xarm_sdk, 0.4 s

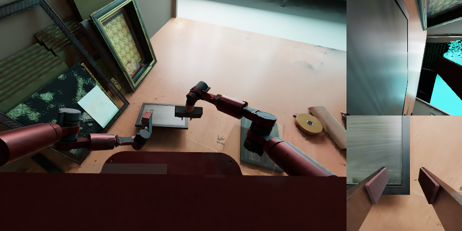R 613 -94 115, 23 -1 -97, -5 -100 0, 50. L 644 144 81, 90 -13 -41, 41 -6 91, 92. Base. Camera 95 0 908, 56 -1 -83, 1 -100 1
right.set_servo_cartesian([612.7, -94.5, 115.3, -179.9, -13.1, -2.8])
right.set_gripper_position(464)
left.set_servo_cartesian([644.2, 143.7, 81.3, 114.4, -0.2, 81.6])
left.set_gripper_position(849)
base.move(0.0, 0.0, 0.0)

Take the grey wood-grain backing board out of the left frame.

right.set_servo_cartesian([611.2, -94.7, 119.6, -179.9, -13.1, -2.8])
right.set_gripper_position(465)
left.set_servo_cartesian([645.1, 144.2, 83.7, 114.1, -0.3, 81.5])
left.set_gripper_position(850)
